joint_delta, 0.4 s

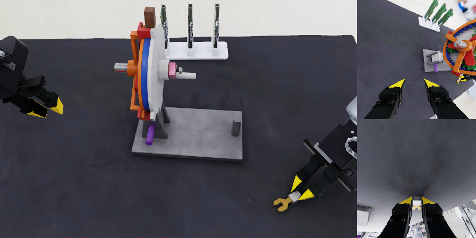R joints 18 -31 -13 117 -2 39 77, 492 -234 18, -26 55 -79, -91 -42 0, 17. L joints 23 -18 -14 106 30 44 1, 622 272 171, 18 -43 -89, -19 -90 40, 38. Camera 128 17 686, 66 0 -75, -4 -100 -3

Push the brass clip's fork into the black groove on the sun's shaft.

R519529506499499465522483 L500500500500500500500501
